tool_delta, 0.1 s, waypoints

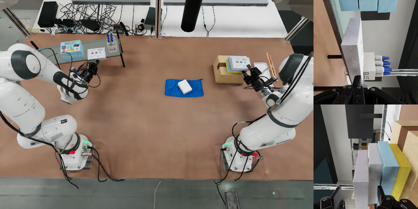R 630 946 694, -44 -2 90, 2 100 2, 67. L -400 979 761, 42 0 91, 0 -100 0, 0. Camera 1159, 2 91 40, 100 -2 0

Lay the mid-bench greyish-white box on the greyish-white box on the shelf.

R498503504498500503501 L499494500500498500501
